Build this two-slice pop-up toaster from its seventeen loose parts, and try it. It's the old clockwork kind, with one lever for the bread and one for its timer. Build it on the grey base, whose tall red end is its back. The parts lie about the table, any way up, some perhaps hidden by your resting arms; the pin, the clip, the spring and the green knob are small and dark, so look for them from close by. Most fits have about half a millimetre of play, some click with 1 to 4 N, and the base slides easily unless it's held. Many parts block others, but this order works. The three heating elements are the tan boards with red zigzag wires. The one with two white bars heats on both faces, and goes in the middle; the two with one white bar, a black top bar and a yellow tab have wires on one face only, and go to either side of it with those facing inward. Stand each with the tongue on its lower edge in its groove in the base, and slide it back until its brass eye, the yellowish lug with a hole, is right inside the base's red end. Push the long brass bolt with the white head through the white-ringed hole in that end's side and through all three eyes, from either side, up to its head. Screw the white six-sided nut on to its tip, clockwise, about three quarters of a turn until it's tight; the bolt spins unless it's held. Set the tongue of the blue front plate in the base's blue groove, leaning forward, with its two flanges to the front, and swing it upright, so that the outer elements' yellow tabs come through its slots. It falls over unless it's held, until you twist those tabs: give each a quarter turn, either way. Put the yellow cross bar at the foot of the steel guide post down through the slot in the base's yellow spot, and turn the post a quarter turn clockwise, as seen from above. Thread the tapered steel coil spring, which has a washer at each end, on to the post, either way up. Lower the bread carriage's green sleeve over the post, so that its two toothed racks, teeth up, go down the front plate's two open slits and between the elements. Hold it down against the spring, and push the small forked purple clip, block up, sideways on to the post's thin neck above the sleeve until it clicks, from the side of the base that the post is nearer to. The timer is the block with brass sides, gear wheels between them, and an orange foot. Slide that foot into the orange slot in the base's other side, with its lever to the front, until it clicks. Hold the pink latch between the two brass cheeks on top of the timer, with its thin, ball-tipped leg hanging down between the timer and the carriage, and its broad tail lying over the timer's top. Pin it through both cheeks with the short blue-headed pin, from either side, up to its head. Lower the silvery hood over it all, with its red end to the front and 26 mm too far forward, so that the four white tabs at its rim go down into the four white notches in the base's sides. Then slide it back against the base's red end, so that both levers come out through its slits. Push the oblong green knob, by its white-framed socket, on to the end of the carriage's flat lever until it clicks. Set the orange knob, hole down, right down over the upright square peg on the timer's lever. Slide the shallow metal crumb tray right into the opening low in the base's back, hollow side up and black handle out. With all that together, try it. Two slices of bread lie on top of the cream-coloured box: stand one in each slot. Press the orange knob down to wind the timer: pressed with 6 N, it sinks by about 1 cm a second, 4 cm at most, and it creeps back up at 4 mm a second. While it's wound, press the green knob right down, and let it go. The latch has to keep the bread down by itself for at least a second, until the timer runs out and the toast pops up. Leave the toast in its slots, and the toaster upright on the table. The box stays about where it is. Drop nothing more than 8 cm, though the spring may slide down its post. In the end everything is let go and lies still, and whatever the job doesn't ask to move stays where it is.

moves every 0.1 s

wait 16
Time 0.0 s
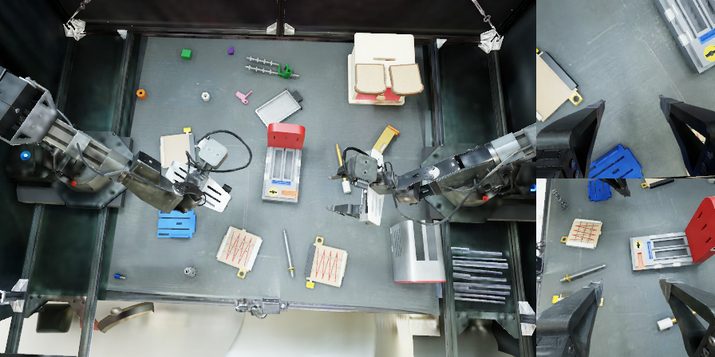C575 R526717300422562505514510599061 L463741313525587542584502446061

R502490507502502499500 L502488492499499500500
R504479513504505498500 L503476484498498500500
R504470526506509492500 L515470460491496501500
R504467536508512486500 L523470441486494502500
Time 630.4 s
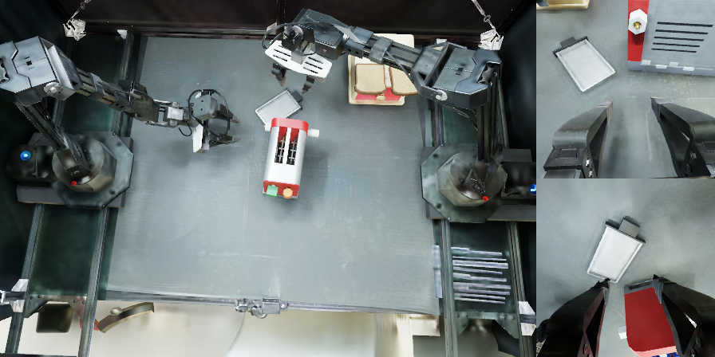C575 R511737373496599491587499450046 L476748347587548500500499400041

R516528523495539507500 L501498500
R513526517497532506500
R511525514498526505500 L501498500
R506519508499516504500 L501498500
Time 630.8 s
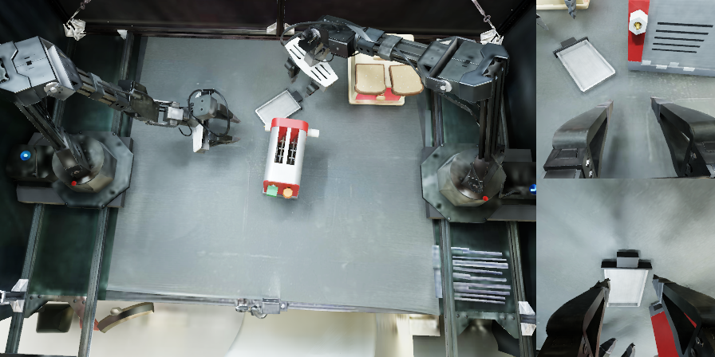C575 R515748378487599490562500421046 L476747347588548500501499400041

R503515504500509502500 L501498500
R502508503500505501500 L501498500
R501503501 L501498500
R502501501 L501498500
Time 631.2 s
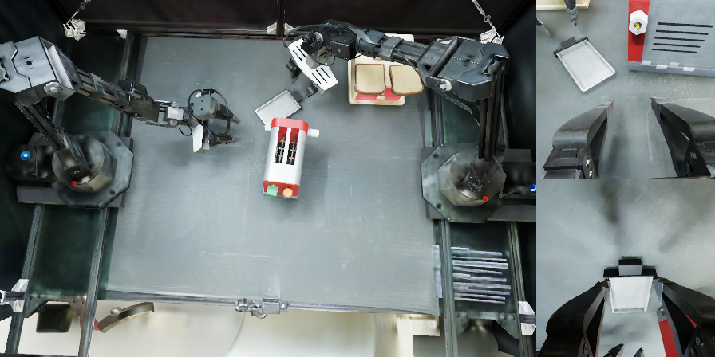C575 R515751378485598491557501418046 L476747347588548500500499400041

R502501501
R502500501
R502500502 L501498500
R502501501 L501498500
R502501501
R501499502
R502499502
R502499502
R502500502
R502499502
R502500501
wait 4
R500501501
R500503500499500500500
R499505500
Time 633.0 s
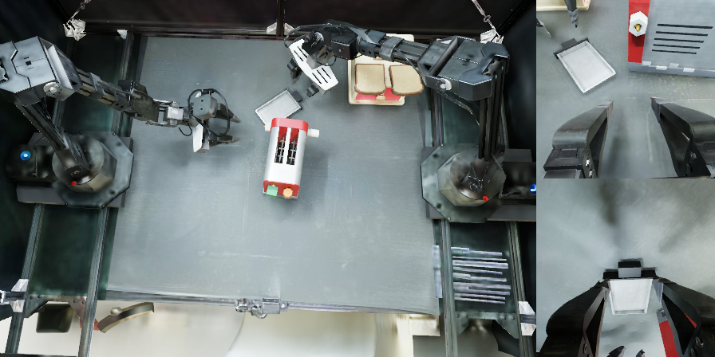C575 R516752378485598490556500417046 L476747347588548500500499400041

R499509500
R499506500
R499507499
R499508499
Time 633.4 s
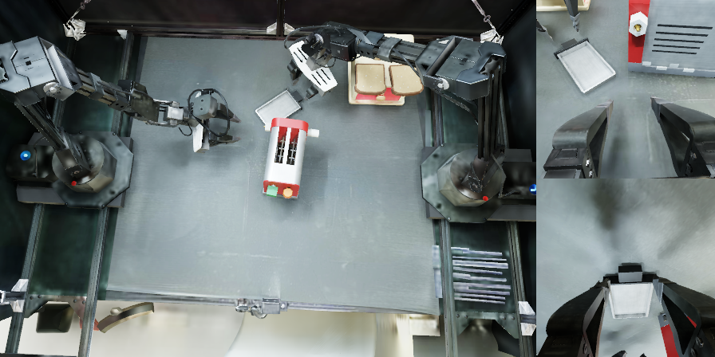C575 R516754378485598490556500417046 L477747347588548500500499400041

R498507499
R499504499
R499502498
R499502498
R499502498
R499502498
R499501498
R499501498
R499501498
R499500498
hold
R499501498
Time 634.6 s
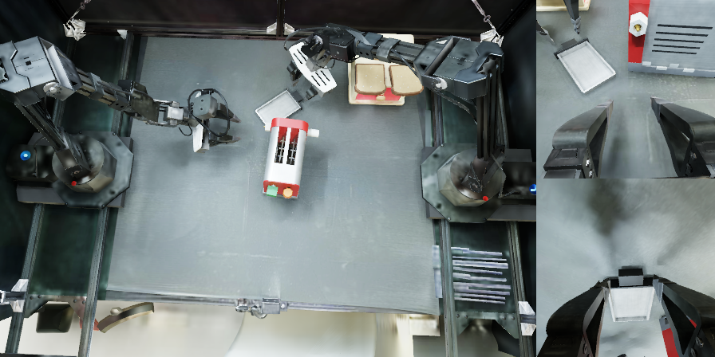C575 R516755379485598490556500417046 L477747347588548500500499400041

R499501498
hold
hold
R499503499
R499505498
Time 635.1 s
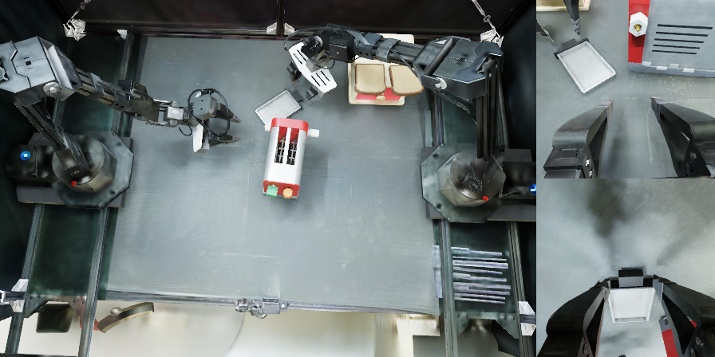C575 R516756379485598490556500417046 L477747347588548500500499400041

R499506498
R499505498
R498506498
R498506498
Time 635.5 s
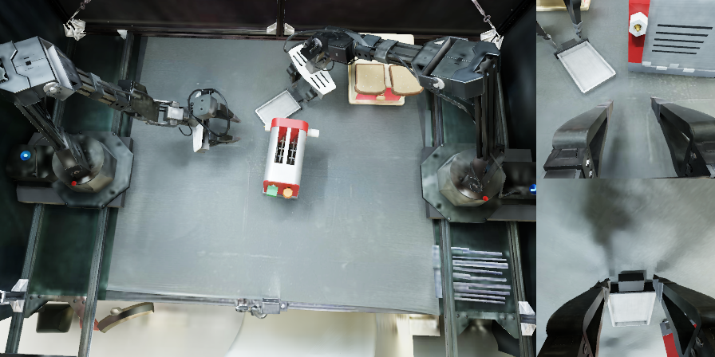C575 R516758378485598490556500417046 L477747347588548500500499400041

R498505498
R498505498
R499503498
R498501498
